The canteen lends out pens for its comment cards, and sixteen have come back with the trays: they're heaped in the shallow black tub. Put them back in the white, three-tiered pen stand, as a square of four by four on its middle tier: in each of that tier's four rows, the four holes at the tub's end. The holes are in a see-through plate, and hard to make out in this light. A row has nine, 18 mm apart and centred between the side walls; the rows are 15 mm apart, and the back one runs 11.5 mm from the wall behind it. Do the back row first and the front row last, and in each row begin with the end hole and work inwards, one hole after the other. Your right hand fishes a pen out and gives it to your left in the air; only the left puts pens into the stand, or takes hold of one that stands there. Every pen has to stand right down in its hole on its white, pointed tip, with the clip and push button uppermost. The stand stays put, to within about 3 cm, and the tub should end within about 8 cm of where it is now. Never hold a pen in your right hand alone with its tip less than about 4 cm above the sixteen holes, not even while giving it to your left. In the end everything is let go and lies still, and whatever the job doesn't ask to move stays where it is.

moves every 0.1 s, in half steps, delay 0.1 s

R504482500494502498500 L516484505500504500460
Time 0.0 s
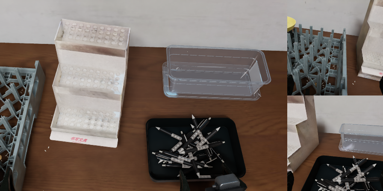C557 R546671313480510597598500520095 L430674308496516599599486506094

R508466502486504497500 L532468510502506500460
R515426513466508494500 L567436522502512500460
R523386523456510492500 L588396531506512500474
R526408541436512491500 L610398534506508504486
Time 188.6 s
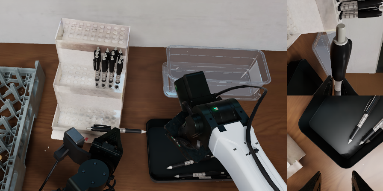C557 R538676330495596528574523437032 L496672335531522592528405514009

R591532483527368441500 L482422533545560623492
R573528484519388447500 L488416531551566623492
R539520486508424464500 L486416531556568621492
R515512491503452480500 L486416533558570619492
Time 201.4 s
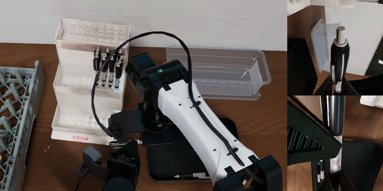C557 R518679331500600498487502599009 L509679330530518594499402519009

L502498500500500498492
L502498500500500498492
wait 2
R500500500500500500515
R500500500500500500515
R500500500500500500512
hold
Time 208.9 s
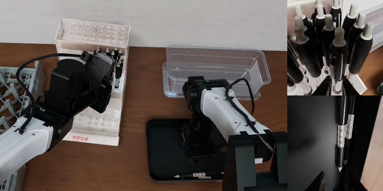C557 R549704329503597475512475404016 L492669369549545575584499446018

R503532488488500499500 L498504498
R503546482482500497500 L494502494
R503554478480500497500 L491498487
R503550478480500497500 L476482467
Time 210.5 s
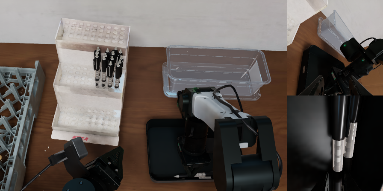C557 R549716324505591459511459409016 L503672319544521587536407504028

R502506494496500500484 L515538491472450418500
R502506492496500500491 L498506504487462445500
R502506494498500500491 L495486510496474466500
R500490502502500500491 L497474512501484480500
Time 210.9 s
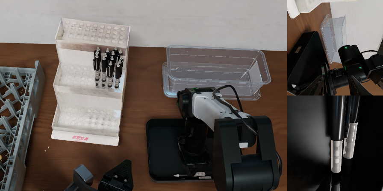C557 R549716324505591459511459409009 L505680317533521592508402520028

R500474506506500500491 L504472508505492486500
R499462514512500501491 L508474506505494490500
R499448520516500503491 L508478506504496494500
R499448520516500503491 L508484504
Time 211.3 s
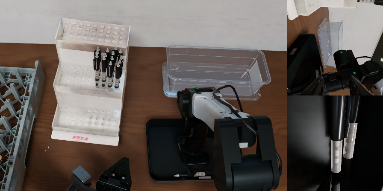C557 R549716324505591459511459409009 L504678318530518594500402519028

R499450520516500503491 L504492502
R499452520516500501491 L502496500
R499454518514500501491
R499454518514500501491
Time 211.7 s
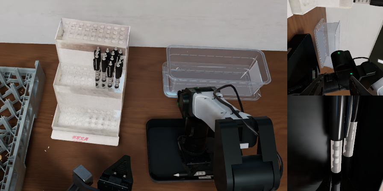C557 R549716325504592460511460409009 L504677318529518594499402519028

R499454518514500501491
R499460520514500501491
R499472516512500501491
R499486512506500500491
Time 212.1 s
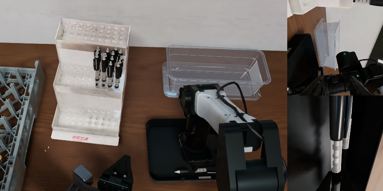C557 R549711326504594465511465407009 L505677318529518594499402519028

R500494506
hold
hold
hold
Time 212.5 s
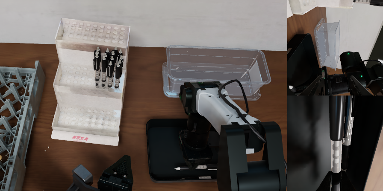C557 R549710327504594466511466407009 L505677318529518594499402519028

hold
R500484506502498500491
R499468510502496502491
R489446517506472508491
R481432523509450517491
R467434518513412527491
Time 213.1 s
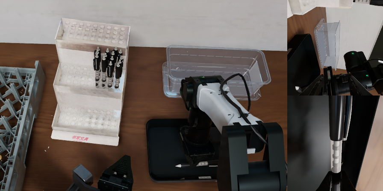C557 R548703329504594466520466408009 L505677318529518594500402519028

R457444512512382535491
R452454503510360537491
R452460501508350538491
R452458501506344536491
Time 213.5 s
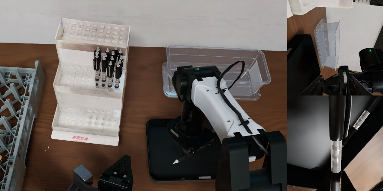C557 R542695330505597474568478430009 L505677318529518594500402519028

R452456503508342534491
R450458503508340532491
R448460501508340530491
R446462501509338526491
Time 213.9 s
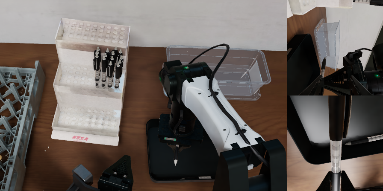C557 R535689330505598482600495497009 L505677318529518594500402519028

R444466501509338525491
R442466501509338521491
R442468501509338519491
R444468501511340515491
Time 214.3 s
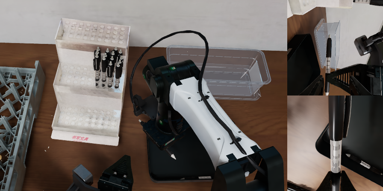C557 R525683331503599490565505576009 L505677318529518594500402519028

R446470501511344513491
R456474502511372511491
R466478502510398507491
R480486503506436504491
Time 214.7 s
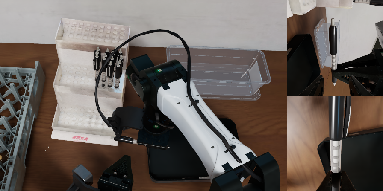C557 R519680330502600495510505599009 L505677318529518594500402519028

R488490505506462504491
R492494504504480502491
R494496502504488502491
R494496504504494502491
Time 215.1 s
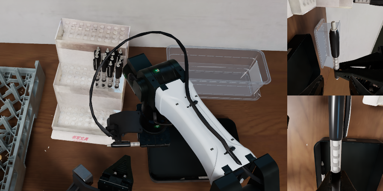C557 R518679330502600496490504599009 L505677318529518594500402519028

R492494502504496502491
R494496502
R494496502
hold
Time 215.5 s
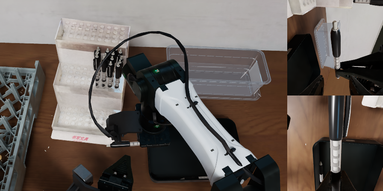C557 R517679330501600498488502599009 L505677318529518594500402519028

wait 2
L513504527500502494500
L523508553501502488500
L521514549500502492500
L509526526
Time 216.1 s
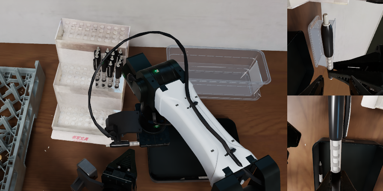C557 R517679330501600498488502599009 L508676323531514594494402517028

L502520508
L498514508
L496514508
L496514508
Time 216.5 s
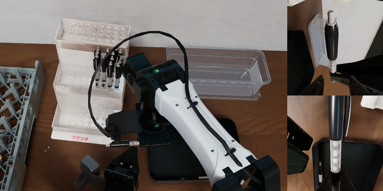C557 R517679331501600498488502599009 L508676324532515593495402517028

L496514508
L496508504
L501504514
L507504524
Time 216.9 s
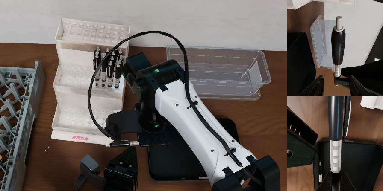C557 R517679331501600498488502599009 L508678325531516594495402518028

L508506528
L511506525
L507504514
L506502506
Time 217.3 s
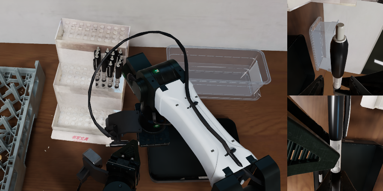C557 R517679331501600498488502599009 L509679329531516594494402518028

hold
hold
L500502500500500502472
L500500500500500502472
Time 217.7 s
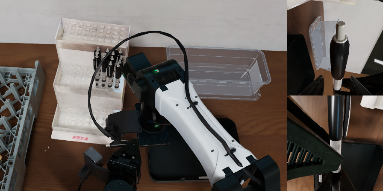C557 R517679331501600498488502599009 L510679329531516594495402518019

L500500500500500502492
L500500500500500500492
L500500500500500500492
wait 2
R502502500500500500515
R502502500500500500515
R502502498498500500512
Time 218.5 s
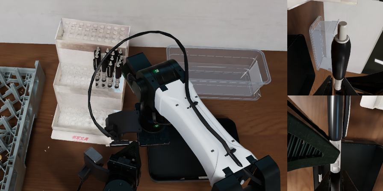C557 R517679331501600499488501599022 L510679329531516594495402518009

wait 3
R502488496502500502500
R502476496506500504500
R514460495516514509500 L488500497
R526448493523528513500 L478500493
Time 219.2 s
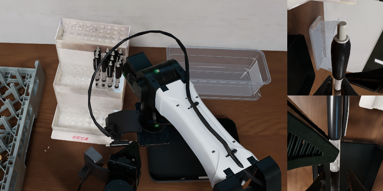C557 R517676331499600502488498599023 L510679329531516594495402518009

R555468489523562515510 L452490495503506516492
R579498486519590517510 L430478496508510532492
R597528485511614521505 L421454512519520563492
R603542485509628526500 L429440522525530587492
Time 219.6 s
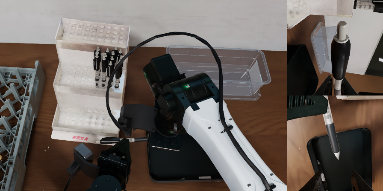C557 R524671330492598519518483597032 L502677331531518593504402517009

R605546486508636532500 L441436525532542610492
R605544484508638536500 L455432526538552620492
R599544481508632540500 L468418530547562623492
R595542483508626542500 L472406533553568623492
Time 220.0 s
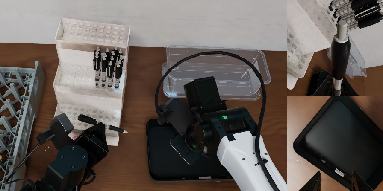C557 R542677330493593535582485555032 L486669339534529589563422502009

R573538484504602536500 L472406533558570621492
R553532485502578530500 L470404532560572619492
R527526487499548520500 L478406543555566603492
R513520489497526512500 L485408553551560587492
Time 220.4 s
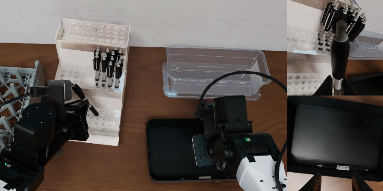C557 R552680329497591542599497513032 L477658348542536584590472467009

R506516492496514506500 L513436565539546558492
R506514492496508504500 L532476570524532537492
R506514492496506504500 L551514561509520521492
R506514492 L557526553503512510492
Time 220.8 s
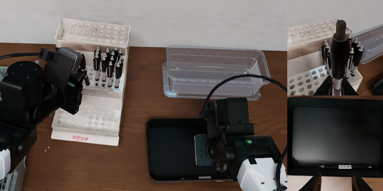C557 R553680329497591542600499509032 L478650359548533581586499449009

R502514492 L548520539504506504492
R500510494 L543508526
R498504498 L525496513
L514490507
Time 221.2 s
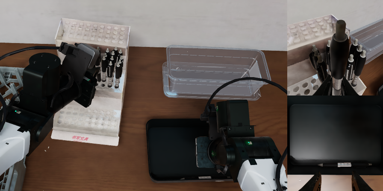C557 R553682328498591541600500507032 L485655366551535579584501445009

L510488503
L508490502
L510490501
L510492501
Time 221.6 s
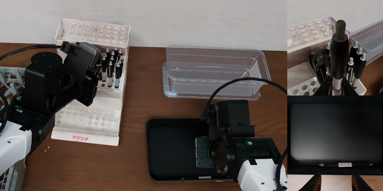C557 R553682328497591541600500507032 L485654366551534579584501446009

L508494500
L504496502
hold
hold
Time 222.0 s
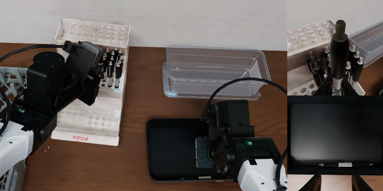C557 R553682328497591541600500507032 L486653367550533580584502446009

hold
hold
R500506500494512504500 L500508500498500500492
R500512500487526509500 L502514500496500500492
R498530500473556517500 L502530504492500502492
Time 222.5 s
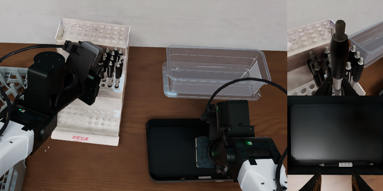C557 R553682327497592540600501504032 L486654367550534580584502446009

R496542504461582524500 L502544506490500503492
R495546512455608524500 L502558508486500503492
R491544516455622522500 L502564508486500503492
R489546515455632512500 L502564506486500503492
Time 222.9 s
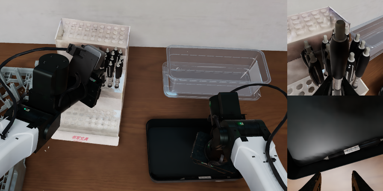C557 R553690325499598517593507463032 L487661368550539578584501446009

R487548515456636504500 L502560504486500503492
R485550515458632494500 L500544502490500503492
R485552513459628486500 L500530500492500502492
R487542511469604484500 L498516498
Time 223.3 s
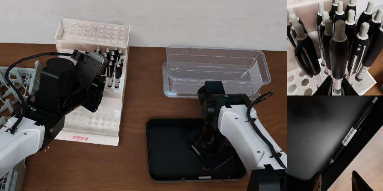C557 R552699326501599486543487411032 L487670369549545575584499446009

R489534511477582485500 L498510498
R491518510489550489500 L498508498
R491510510494528492500 L498508498
R494506508496512496500 L498508498
